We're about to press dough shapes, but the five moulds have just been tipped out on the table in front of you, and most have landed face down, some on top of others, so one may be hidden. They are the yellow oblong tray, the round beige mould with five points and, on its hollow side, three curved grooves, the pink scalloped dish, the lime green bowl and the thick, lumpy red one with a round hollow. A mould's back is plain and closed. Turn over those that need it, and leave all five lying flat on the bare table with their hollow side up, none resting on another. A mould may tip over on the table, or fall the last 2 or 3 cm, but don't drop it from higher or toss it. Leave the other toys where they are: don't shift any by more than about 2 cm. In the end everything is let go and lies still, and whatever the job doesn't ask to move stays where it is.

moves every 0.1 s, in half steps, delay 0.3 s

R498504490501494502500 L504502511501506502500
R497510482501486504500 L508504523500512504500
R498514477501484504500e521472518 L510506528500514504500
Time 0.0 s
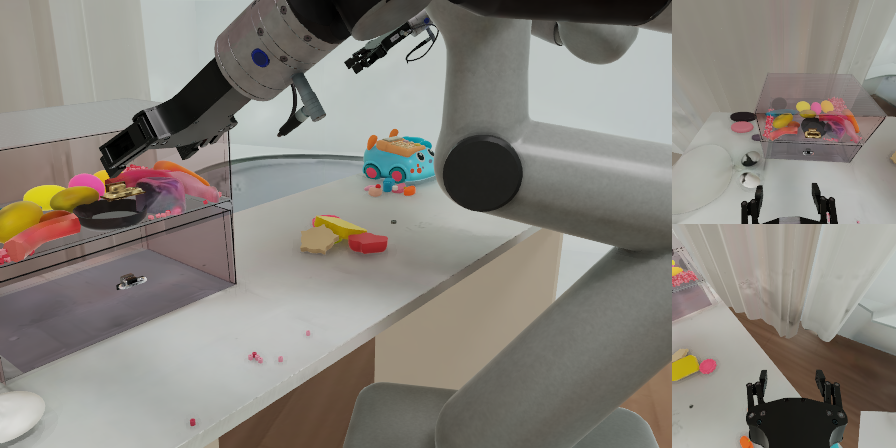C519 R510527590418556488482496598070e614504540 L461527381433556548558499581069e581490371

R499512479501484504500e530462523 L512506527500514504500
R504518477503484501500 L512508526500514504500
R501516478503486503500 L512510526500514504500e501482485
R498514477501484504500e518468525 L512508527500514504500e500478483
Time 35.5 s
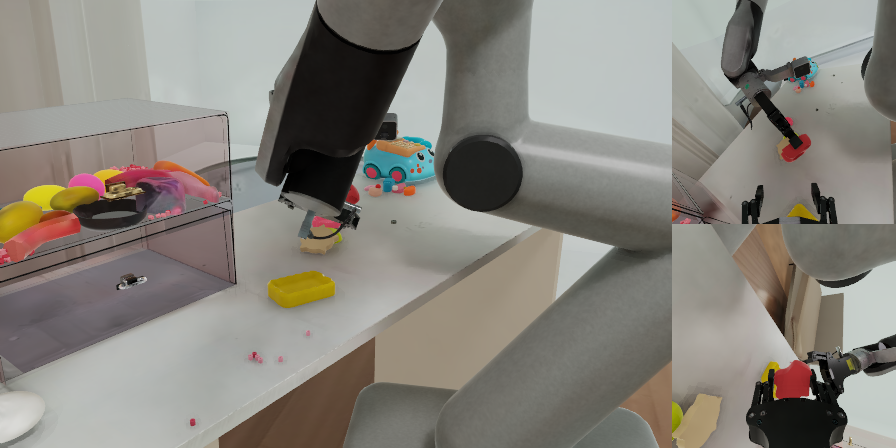C519 R504565471532538413495409458048e521487572 L496562456493540591594532493068e516474350

R489488481476504488490 L513492501528484490500
R488486479476504488490 L511490502528484490500
R488486479478506487490 L514490503528484490500
R488486479479506489490 L512490504526484490500
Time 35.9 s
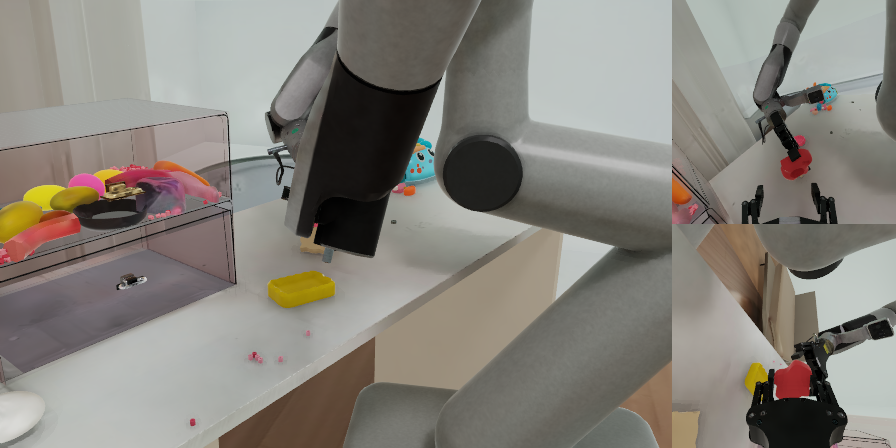C519 R501561467531519407485404475048e520492567 L496559456483520596596525511068e518480352

R488486479479504489490 L512490504526484490500
R493492486486502492490 L507494502517492494500
R499500492 L506502500
Le510502498
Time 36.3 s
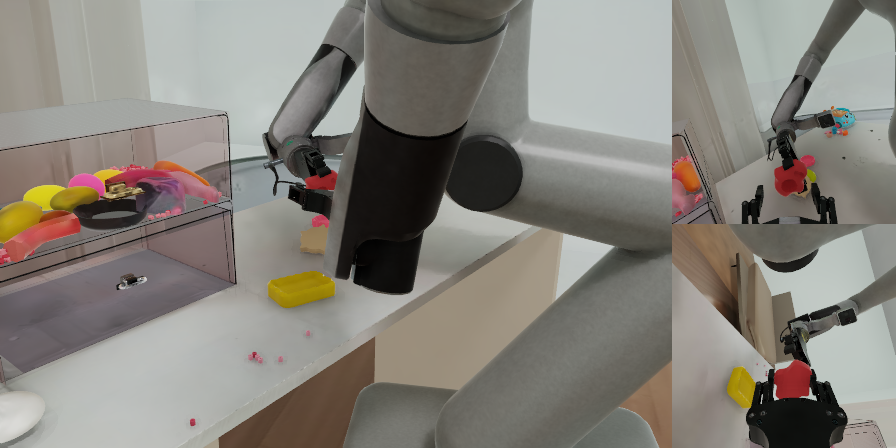C519 R498558464528501404476403492048e519497561 L498556457472501596595515528068e521487354

Le510502498
hold
hold
hold
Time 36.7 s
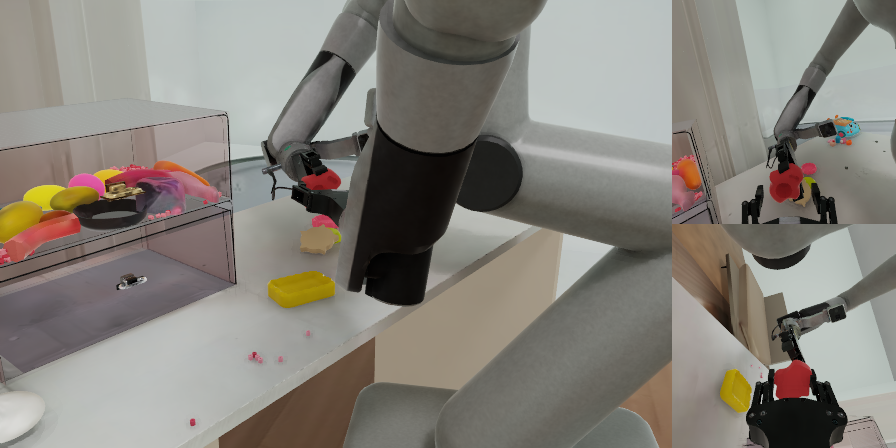C519 R498558463528500404475403493048e519498559 L499556457472500596595513528068e522489355

hold
hold
hold
R501500497 L500502504
R502500495 L498502507
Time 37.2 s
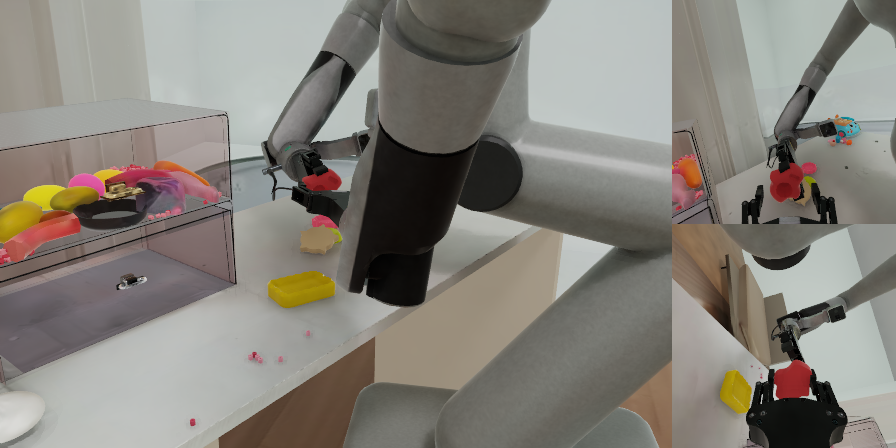C519 R498558463528499404475403493048e519499558 L499556457472500596595513528068e523489355

R504500492 L496502508498500501500
R503498490 L496502508
R503498490 L496498508
R504500492 L496498508
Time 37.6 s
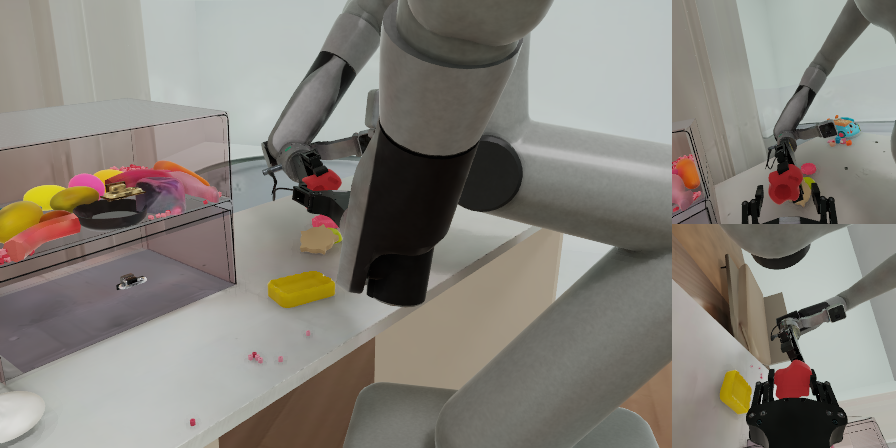C519 R499558462528499404475404493048e519499558 L499556458472500596595513528068e523490355

R504500492 L495500510
R503500490 L495500510
R503498490 L496498508
R502498493 L498500505
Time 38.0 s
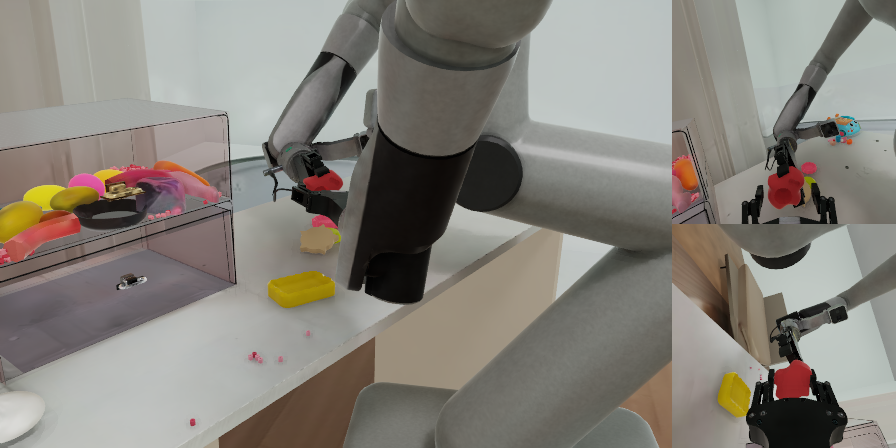C519 R499558460528499404475404493048e519499558 L498557459472500596595513528068e522490356

R502500495 L498498505
L498498505
hold
L499500503498500501472
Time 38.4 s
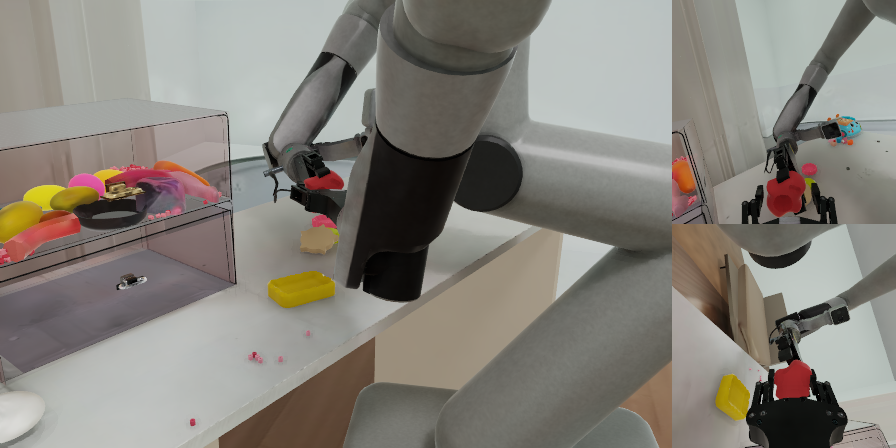C519 R499558459528499404475403493048e519499558 L498556460472500596595513528068e522491356

L498500501498500501472
L498498501500500500482
L500500500500500500491
L500500500500500500491
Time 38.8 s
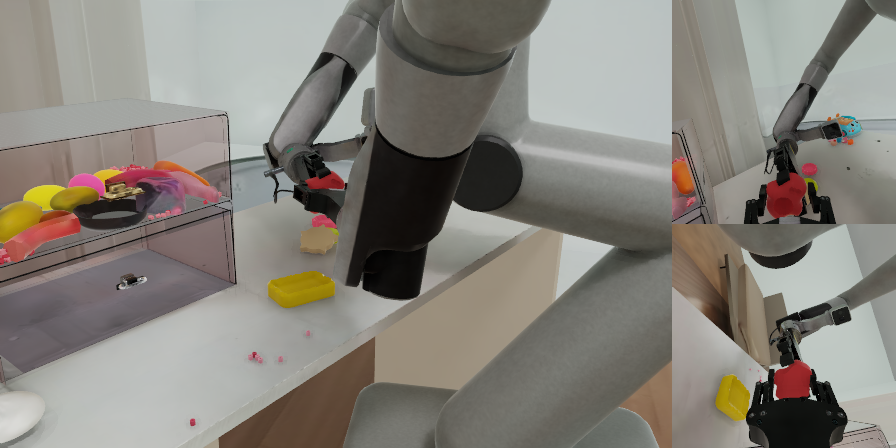C519 R499558459528499404475403493048e519499557 L497556461471501596595513528051e522491356

L500500500500500500491
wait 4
R500500500500500500523
R500500500500500500523
R498500501500500500516
hold
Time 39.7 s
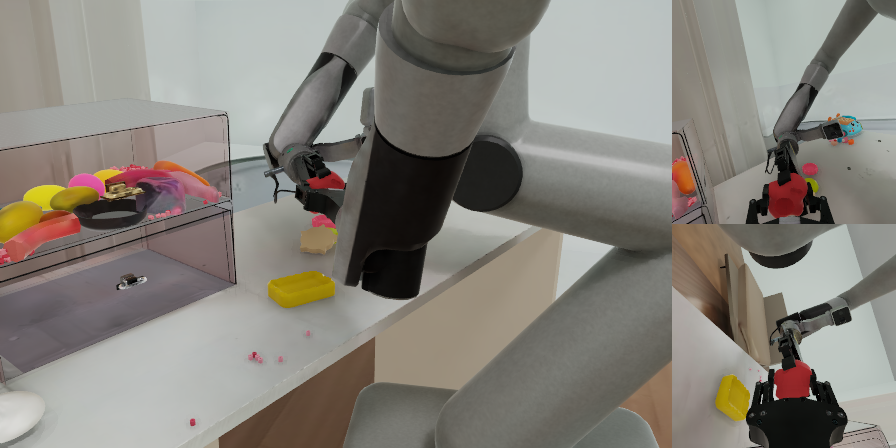C519 R500558459528499404475403493053e519499557 L497556461471501596595513528051e522491356

hold
hold
hold
R498500507 L502500495
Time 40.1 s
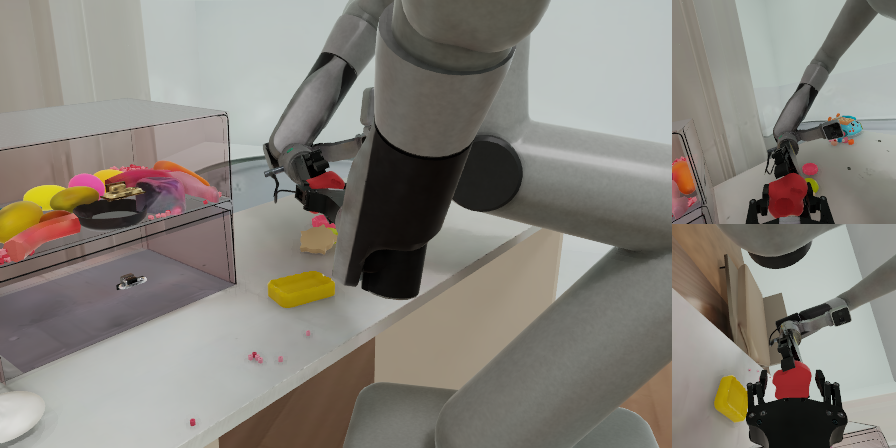C519 R500558459528499404475403494069e519499557 L497556461471501596595513528051e522491356

R496500512 L504500488
R493502522 L507502478
R493502526 L509502473
R493508526512510491500 L511510477491510510490
R494514524522518483500 L512518481481522518490
R497512527523520481500 L505522483480524520490
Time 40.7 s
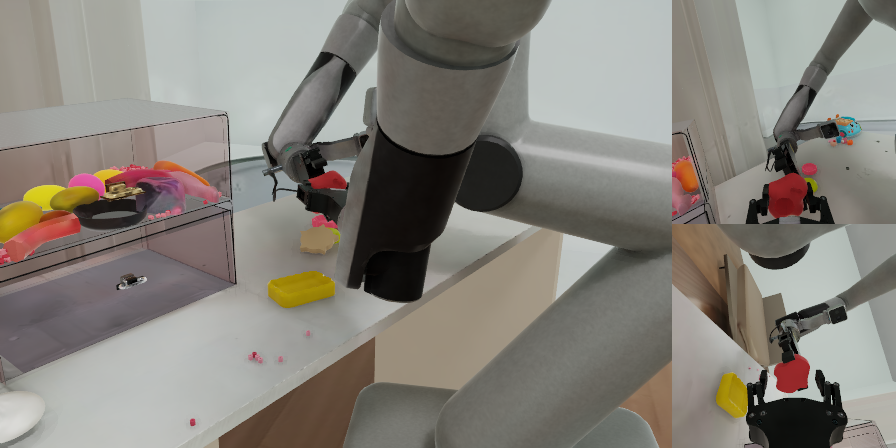C519 R499558462528499404475403494069e520498560 L499556458472500596595513528051e522489355

R498512524520520480500 L503518486480524522490
R498512522520520480500 L504520488480524522490
R498514522521520482500 L503518486482522521490
R498514524522520483500 L504520488482522520490
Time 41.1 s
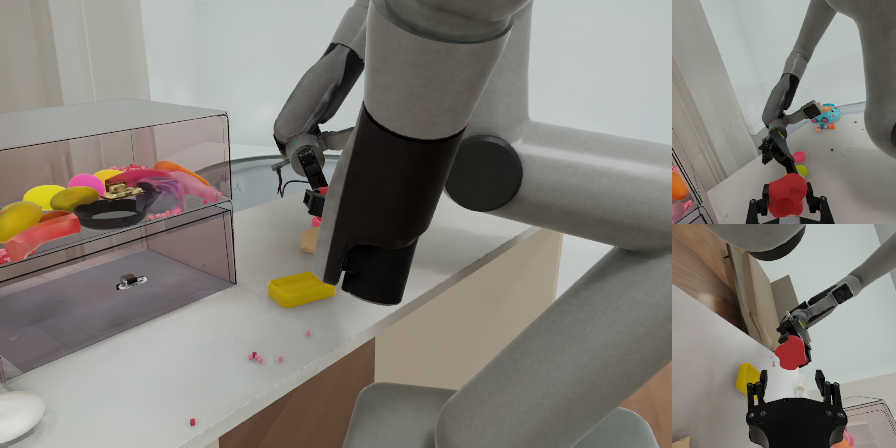C519 R497561466515512402460410483069e524495568 L502560455488510599595529508051e520485353

R498514524521520482500 L507520489482522520490
R498514522521518482500 L505518490482522521490
R499516522521518482500 L505518490482524521490
R499514520519518482500 L503518490482522520490
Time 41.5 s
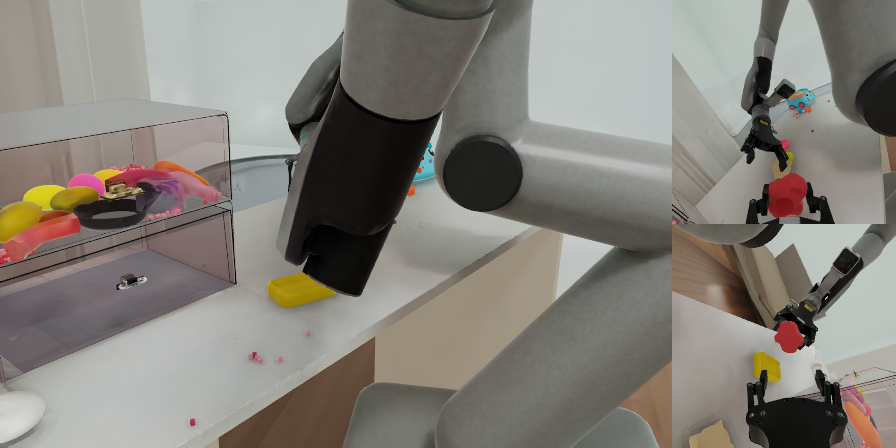C519 R496564471502526403445420477069e529490576 L504564452503523597590542487051e518482352

R499514522519518482500 L503518490484522519490
R499514520521518482500 L505518492484522519490e503496497
R499516520521518482500 L504520492482522521490e503496497
R499514520520516484500 L509520490484522519490
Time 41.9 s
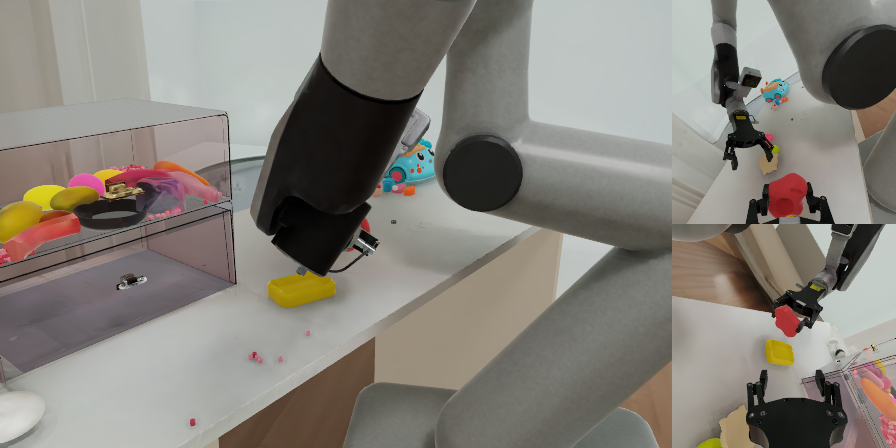C519 R495568475494541409431432475069e532486581 L507569450516537592579551466051e517480352

R499514520518516485500 L507520491484520519490
R498514518517518483500 L504520492484520519490
R500516517517518483500 L504518494485522516490
R502508510510508492500 L499508498492512512490
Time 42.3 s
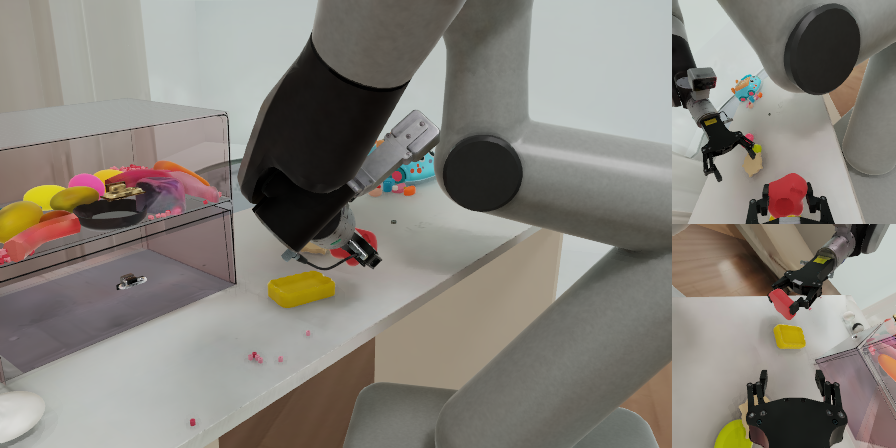C519 R494572479488555417420445475069e533483584 L509574448524551583563556447051e517479351

R500506511510508492500 L499504503493510511490
R499512515515512488500 L501506497488514513490
R499508509511510490500 L497504499490512512490
R498506507511512490500e507506502 L497502499490514512490
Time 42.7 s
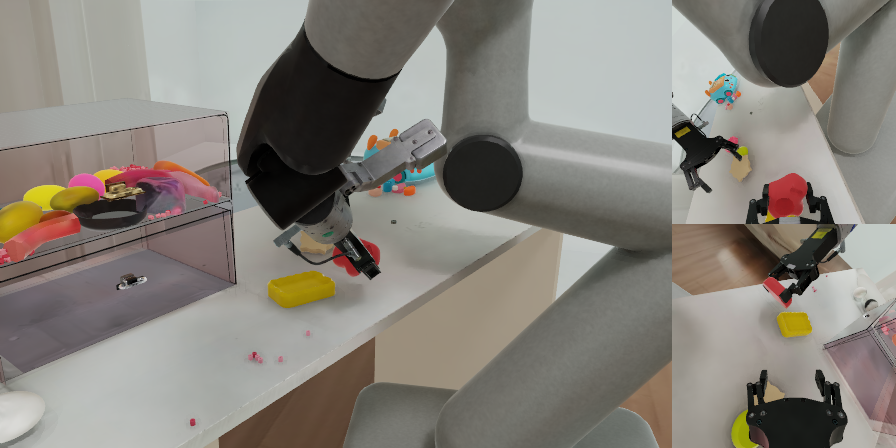C519 R494575482486564425413456479069e534482585 L510576447529560574551556435051e516478352

R498506507516514486500e504506500 L499506496485520516490
R504504505515516484500 L497504499485522518490
R501502502516516486500 L499502503487520518490
R503502501516514486500 L501504502485520518490
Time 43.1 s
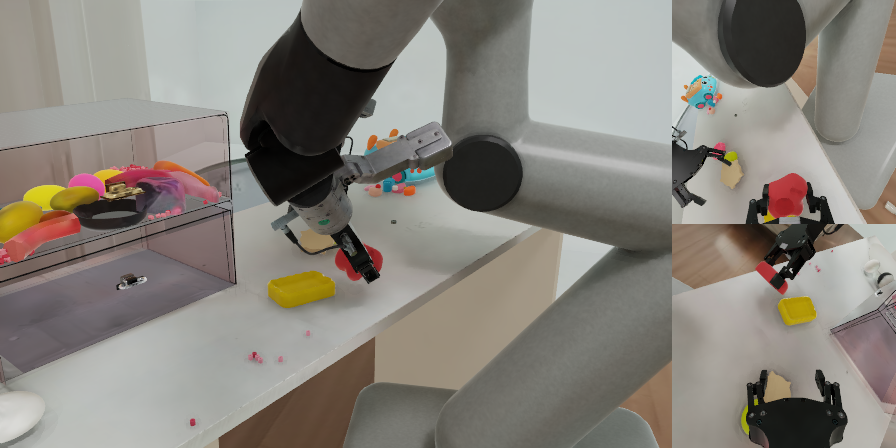C519 R493577485485574434407466483069e534482585 L511578446531571564537553424051e515478352

R500500500514514486500 L503504501485520518490
R498502501516514486500 L503504503487520516490
R500502500516514486500 L503504501487520516490
R499500498514514486500 L501504504487520518490
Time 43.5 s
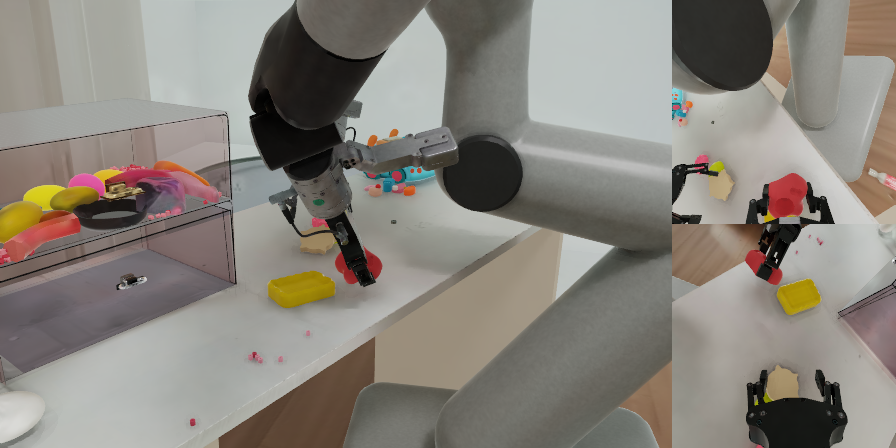C519 R493578486487583445403479492069e532482583 L511579445529581551517548414051e513479353

R500500500514514486500 L503504503487520516490
R498502501514512486500 L503504503487520516490
R498502501514512486500 L501504502487518516490e500526513
R497502503515514488500e489518481 L503504503487518516490e503528514
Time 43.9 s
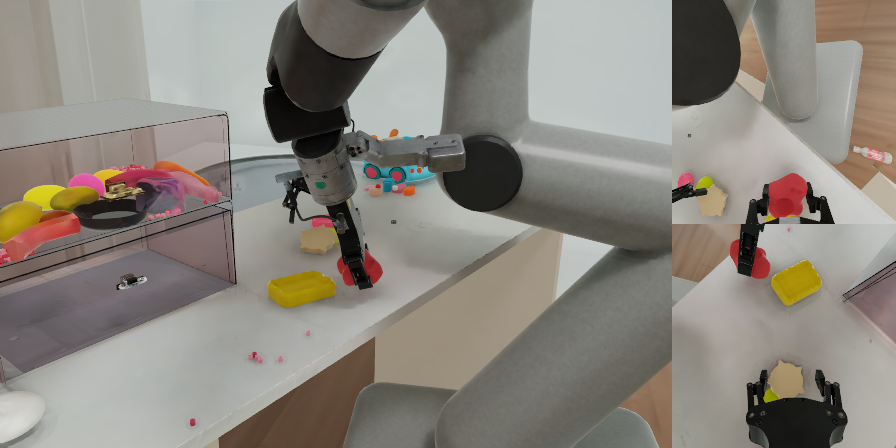C519 R493580487491590457400490501069e529484580 L512581444526589537498538408051e512482355

R499502503515514488500e489520481 L506504504488518515490
R504506500512514487500 L506504504488518515490
R502506499512512487500 L507504502486520514490
R501506502514512486500 L506504504488520513490
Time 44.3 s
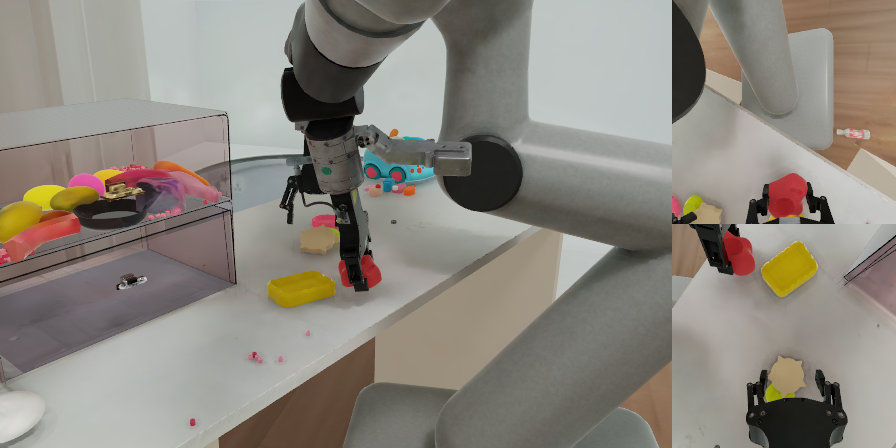C519 R493580489496595469401499511069e525486576 L511582444519595523481527406050e511487358

R501504502514512486500 L504504505488518515490
R501504502513512489500 L505504502488518515490
R501504502513512489500 L506504504488518513490
R501506502512512487500 L504506500488518513490
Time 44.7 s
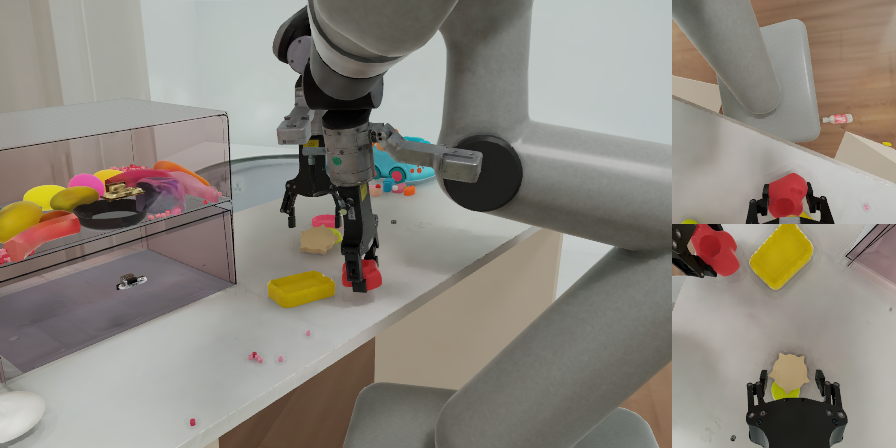C519 R493581490502597478402506519069e522489572 L512583443511599512467515407050e509491362

R500506500510512488500e473494474 L505506502488518513490
R502502499506508493500e480490486 L505502502492512507490
R495500504 L504500505e488500509
Le490494502
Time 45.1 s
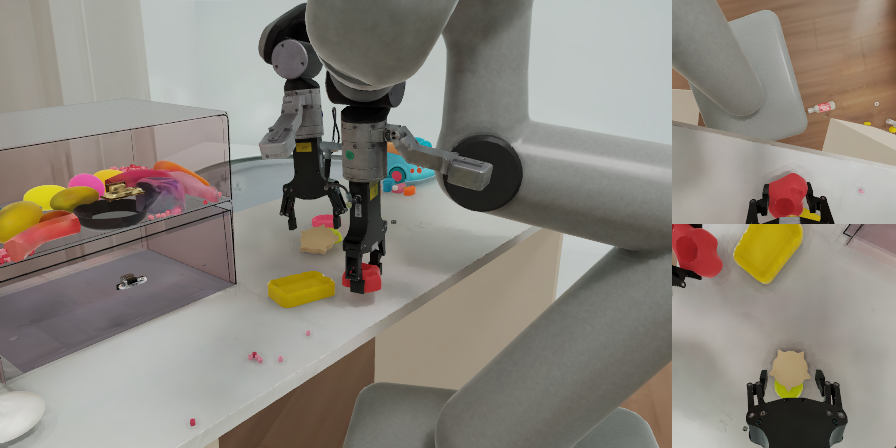C519 R493582490509599486405513529069e519491567 L512584443501600501454502411050e508496366

hold
hold
hold
hold
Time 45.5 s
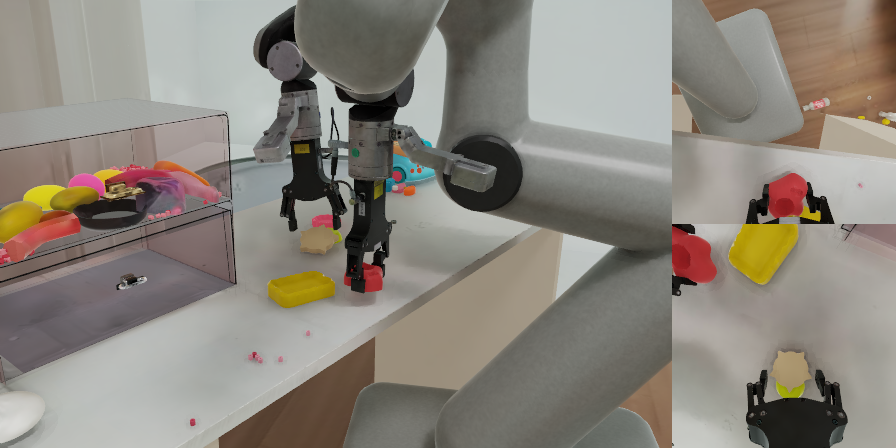C519 R493582490510599488406513532069e517490565 L513584443499600499450499413050e507497368

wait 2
R499502498505500502500 L500502500
R499504498512498504500 L500504500
R499504496513496506500 L500506500500498500490
R495504498511498507500 L501506502
R499504496512498504500e465474470 L501504502e484492504
R499504496513498506500e465474464 L500504500e482490503
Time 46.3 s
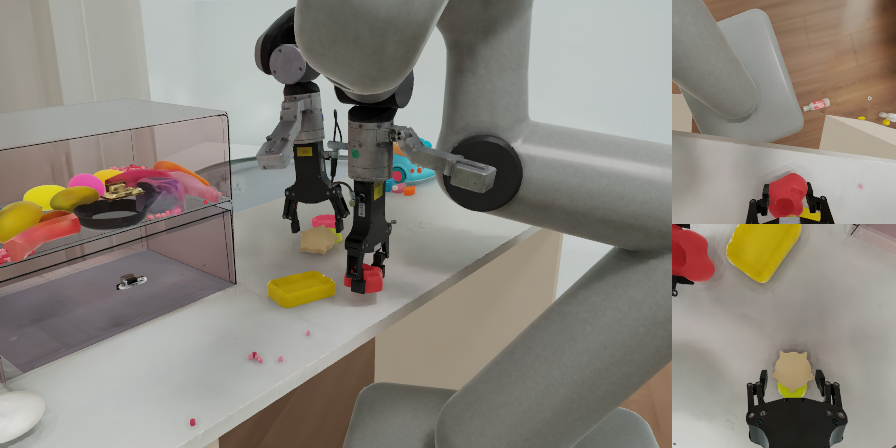C519 R494583490508600494406509532069e512487562 L513585443500600499451499413050e506497368

R493504494514496508500 L496504500502500499490
R499506496512498504500 L498504501
R500506496505500502500 L497506497
R497506499 L497506499
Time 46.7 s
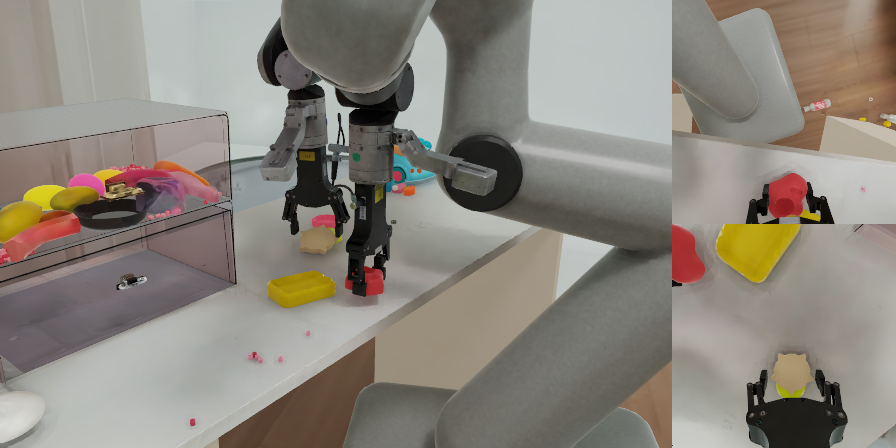C519 R494585490504600504405503532069e506483556 L513586444500600501452501412050e505496369

R500508500e479470484 L498506501e485494506
R502510499e475462479 L500506500e483494506
R489504506 L496506501
R496506501 L498506501
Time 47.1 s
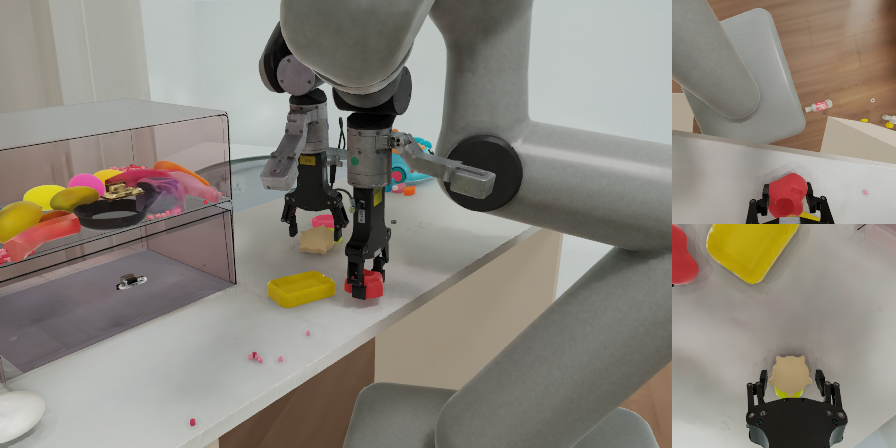C519 R495586489505600505406503533069e504482553 L513587443501600500452501412050e504496369

R500508500e485478482 L498506501
R502508499e481472477 L498506501
R492504503 L498506501
R497504499 L500504500e484494508
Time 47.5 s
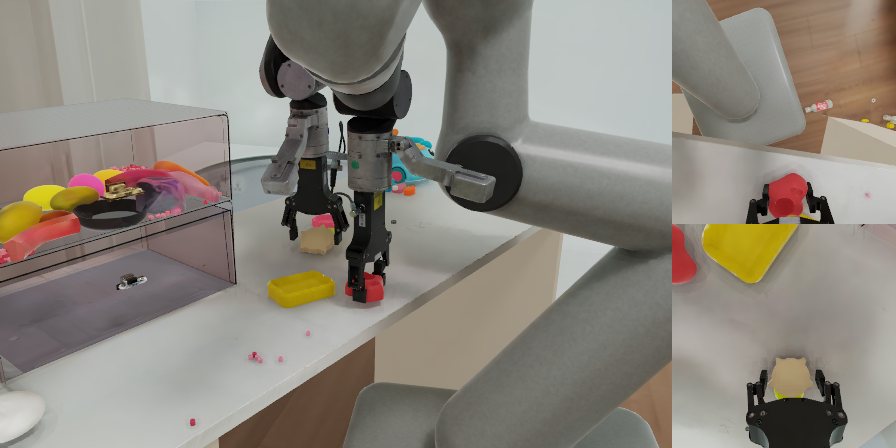C519 R494588489504600505405502533069e501477550 L513588443501600500452501412050e502495370

R499504498 L500504500e482492509
R502504499500498500472e491484486 L496502501499502503519
R502502499500500500472e491484488 L498500501501500502519
R496498500501500502482 L498500501500500500514
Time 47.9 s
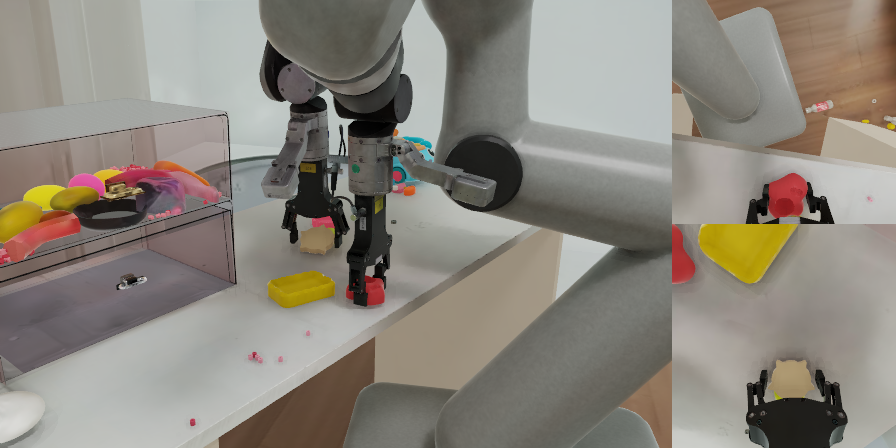C519 R493588489503600506405501532069e499474548 L513589443501600500452501412050e502495370

R499500498500500500485
R501500497499500498485
R502500499500500500485
hold
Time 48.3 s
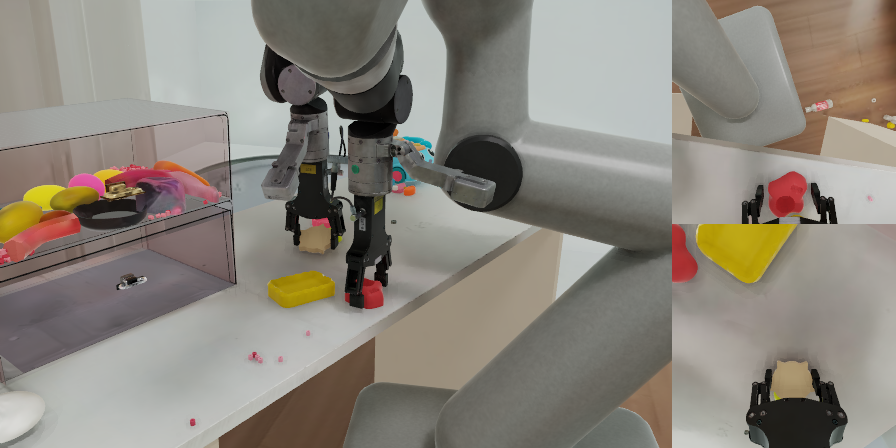C519 R493589490503600507405501532056e498473546 L513589443500600500452500412068e500494371

hold
hold
hold
hold
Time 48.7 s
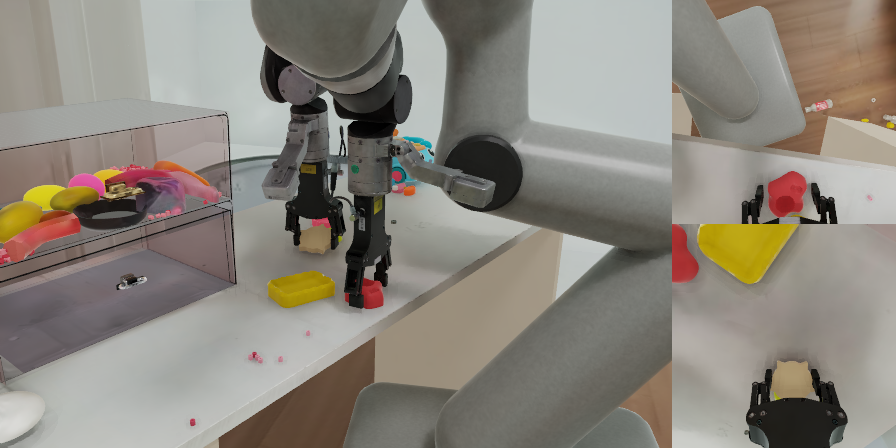C519 R493589489503600507405501532056e498473546 L513589443500600500452500412068e500494371

R500488500 L500490500
R499478498 L500478500
R493462498 L501464502
R493452498e490454502 L500456500
R492460496482500504490e501452532 L495464510514494493500
R490472495469500507490 L492474520526488484500e499452462
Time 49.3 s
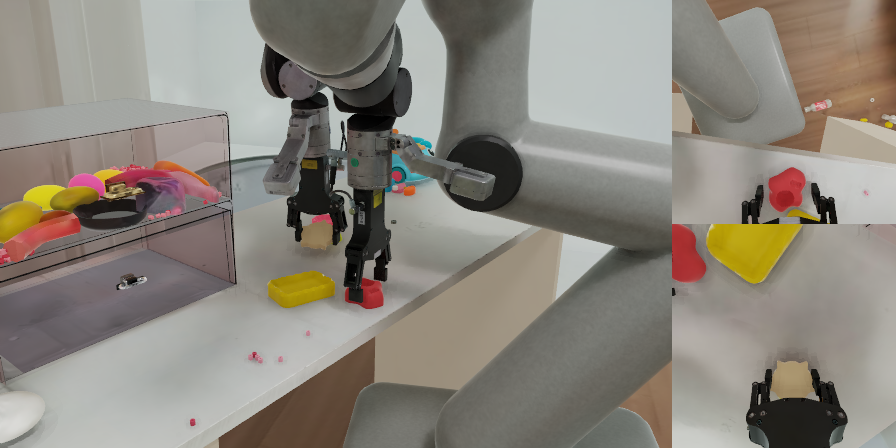C519 R494585489504600507405501532056e498470548 L513585443500600500452500412068e500493369

R498478505466504506490 L486480514525486482500e502452461
R499480503466506506490 L484480514525486482500
R501480504465506504490 L482480515525484482500
R501480502465504504490e554506578 L482482515525484482500
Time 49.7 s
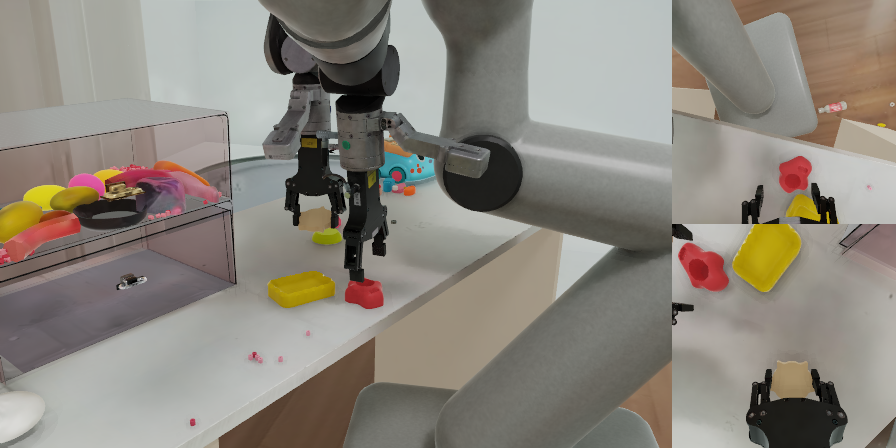C519 R493579487501600491405504531056e500464555 L513580447509599513457515411068e500487365

R501480504465504504490e560514576 L484482514525486482500
R504482499463506505490 L484482514525486482500
R503482501465506504490 L485482516525484482500
R505484502467504504490 L487484516525486482500
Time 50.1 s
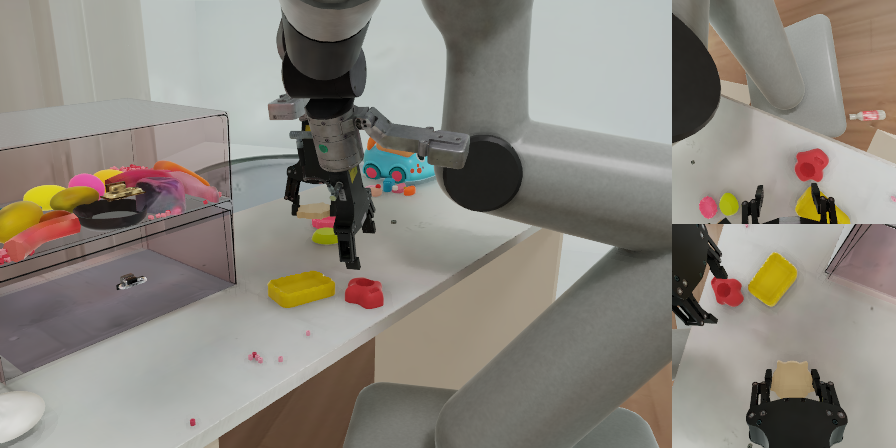C519 R493574486496592461405509531056e510463571 L510575452522591537472542413068e503480359

R503484501467504504490e562524545 L488484515525486480500
R503484501467506504490e564530540 L488484515525486480500
R501484502465508504490 L488484515525486482500
R501484502465506504490 L488484515525486480500
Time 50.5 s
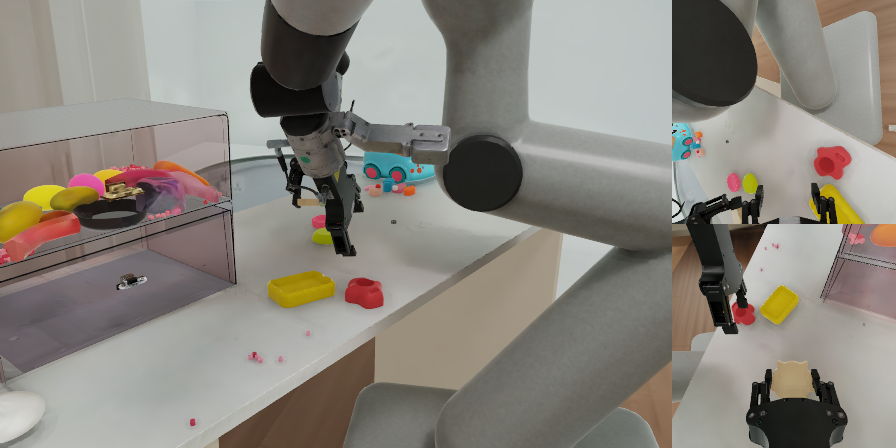C519 R494570484492580441406513530057e520465581 L508571457528579554486559421068e505477356

R501486502467504504490 L490484514525486480500
R501486502467504504490 L490484519525486482500e511520502
R500486500468504505490 L492484520525486480500e512524504
R503488501468504505490e529536502 L492484520525486480500
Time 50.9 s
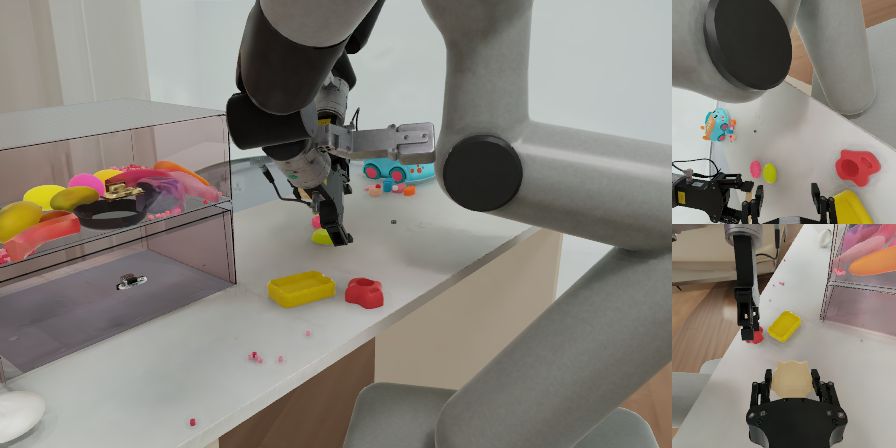C519 R494565483487562422406517529057e530470586 L505566461532562571503575433068e506477356

R502486499467504504490e527540498 L492484520525486480500
R503488501467506504490 L492484520525488480500
R504488499467504504490 L492484520525488482500
R505488496469502503490 L491482521525486482500
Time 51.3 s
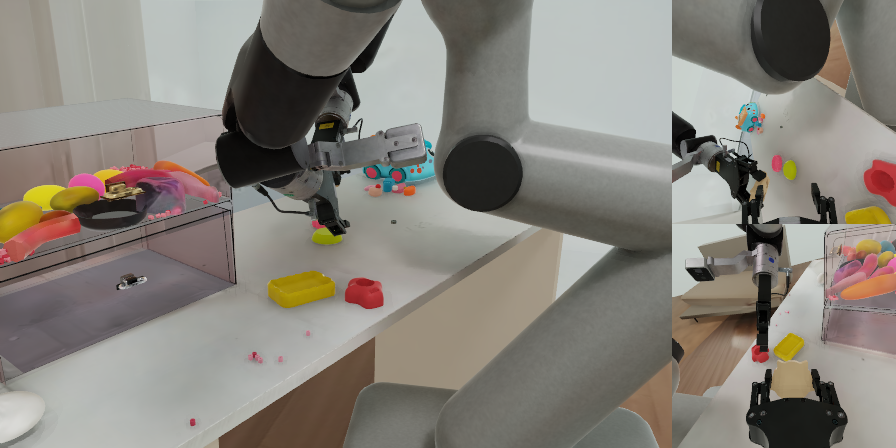C519 R494559482483536408406521525057e534477587 L502561466531540586522585453068e507482357

R502486495467504504490 L492484520525488480500
R502486495467504504490 L492484520525488480500
R504488494469502503490 L491484521525488482500
R504486494468502505490e519556472 L492484520525488482500
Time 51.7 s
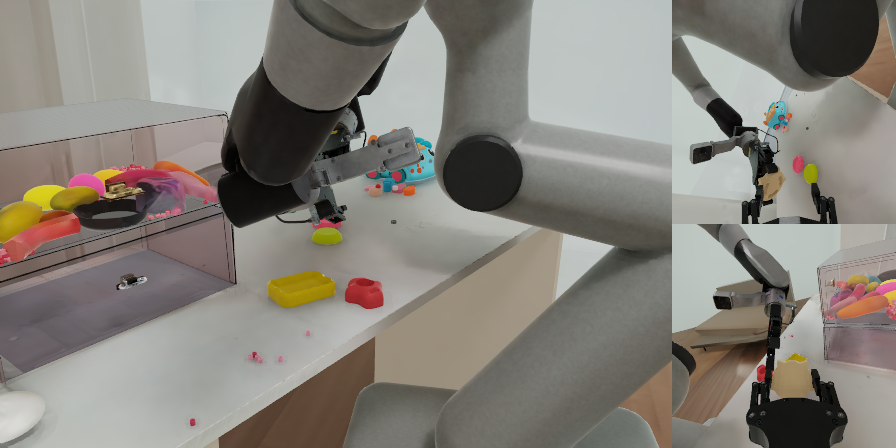C519 R494555482480511403405524522057e537485584 L500557470527519595537589472068e508488360

R504486494468504505490e527560469 L493484522523488481500
R504488494467506504490 L493484522523488481500
R504494494481502501490 L496490512515492488500
R502504495 L503500503
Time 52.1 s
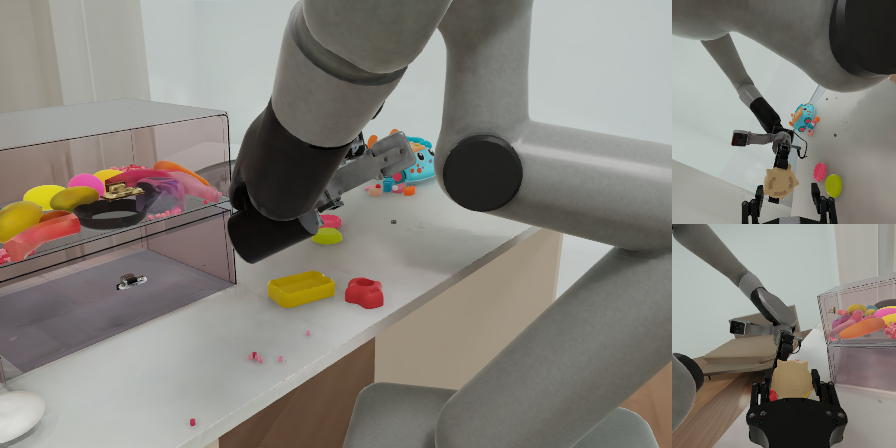C519 R495550481478486403405525518057e538494579 L497552474519498598551586493068e508494365

hold
hold
hold
hold
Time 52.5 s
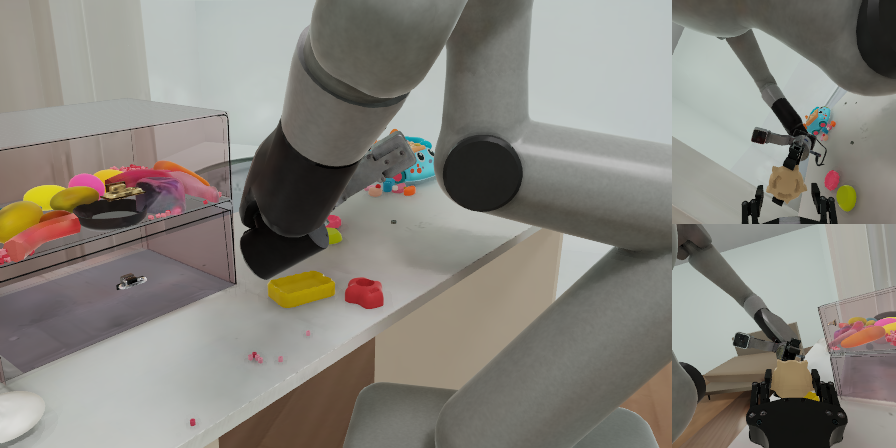C519 R495550480478478405405526517057e540500575 L496551476515490598555584500068e509497367

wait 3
R499500498 L501500504
R498502494 L500502506
R499502492 L499502509498500501500
R499502492 L497502510
R501502491e516512498 L497498510
R501504491e520512497 L495498510
L496498508
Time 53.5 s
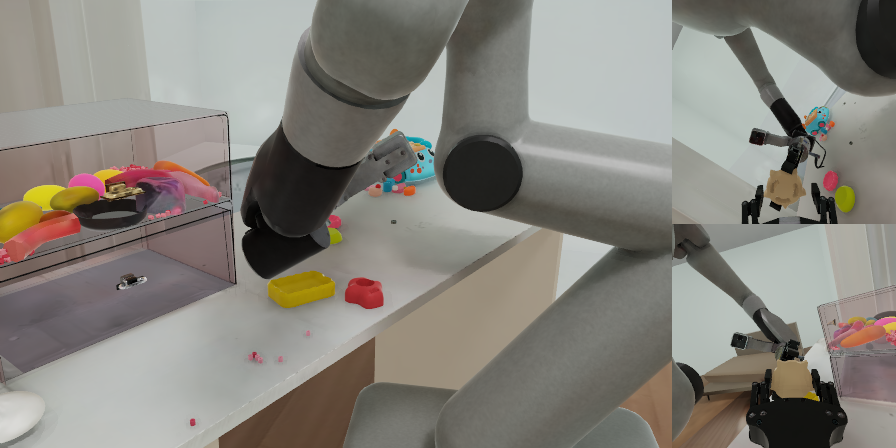C519 R495550479477478405405526517057e540500575 L497552477515491598555583499068e509498368

R499500498 L498498507
R498498494 L499498509
R499498492 L500498511
R500498494e515508499 L499498509
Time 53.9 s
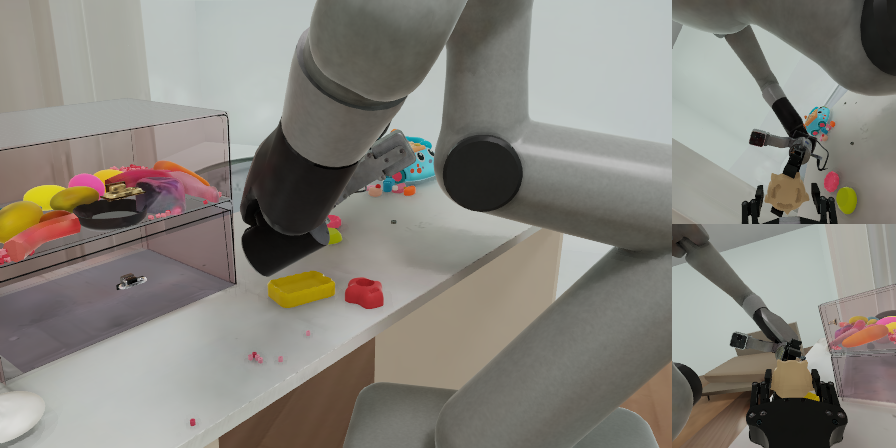C519 R495551478477478405405526517057e542502574 L497551478515491598555583499068e509498368

R499496496e517508500 L498498505
R500498500 L497498503
L497498503
L497498503498500501471
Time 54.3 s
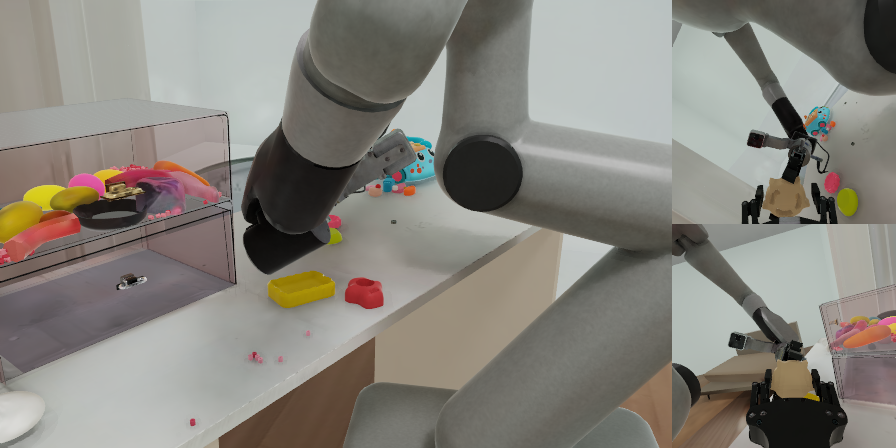C519 R494550477477479405405526517057e543503574 L497551479515491598555583499068e509498368

L499500503498500501471
L500500500500500500482
L500502500500500500486
L500502500498500501486
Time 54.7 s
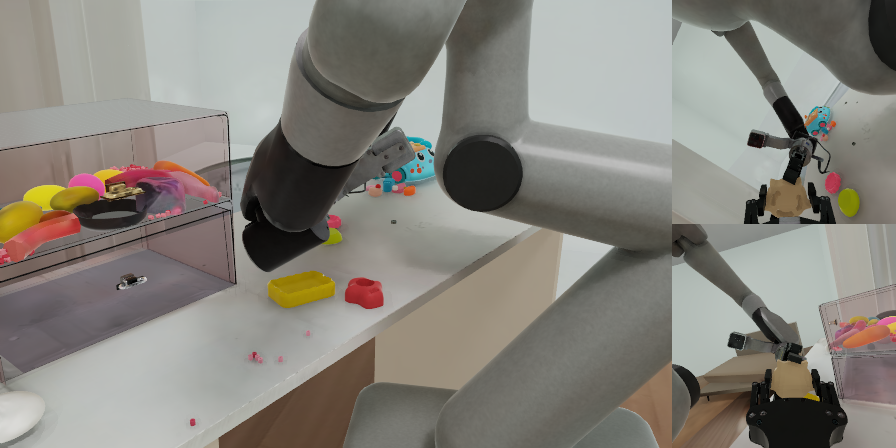C519 R494550477477479405405526517057e544503574 L497551480515491598555584499057e509498368

L499502498498500501485
hold
hold
hold
